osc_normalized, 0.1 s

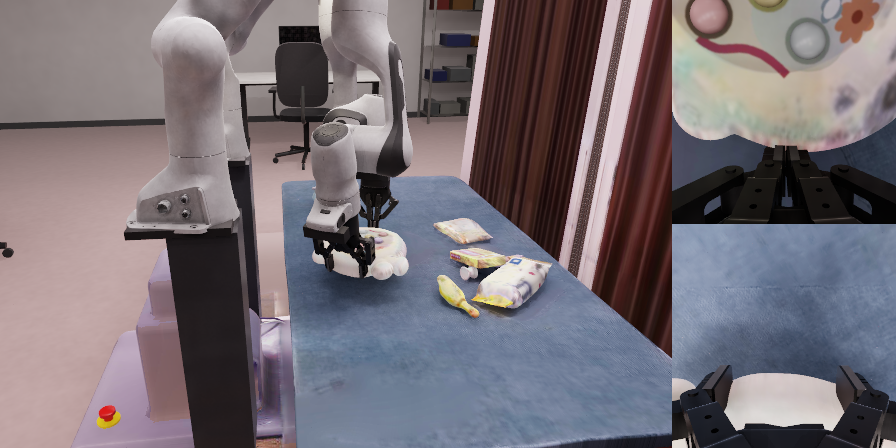R 298 -264 73, 12 18 -98, -85 53 -1, 70. L 393 -60 86, -5 -19 -98, -93 36 -2, 1. Camera 167 -1289 603, 10 92 -38, 99 -11 0

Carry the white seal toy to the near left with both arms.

[-0.012, -0.022, -0.008, -0.016, 0.004, -0.005, -0.65, 0.019, 0.023, -0.008, 0.005, -0.009, 0.004, 1.00]
